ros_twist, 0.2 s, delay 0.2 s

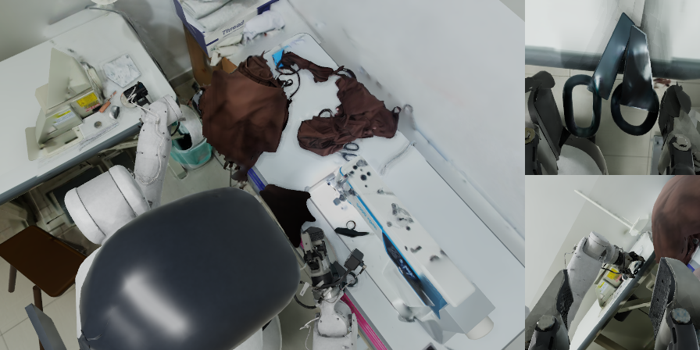R 343 12 172, 30 91 30, 55 9 -83, 61. L 188 647 14, -3 52 -85, 100 5 0, 73. Camera 128 -78 1167, 20 28 -94, 82 -58 0

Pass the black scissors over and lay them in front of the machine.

right_twist: {linear: {x: 0.000, y: 0.000, z: 0.000}, angular: {x: 0.00, y: 0.00, z: 0.00}}
right_gripper: {position: 0.060}
left_twist: {linear: {x: 0.043, y: -0.048, z: 0.127}, angular: {x: 0.06, y: -0.09, z: -0.49}}
left_gripper: {position: 0.053}
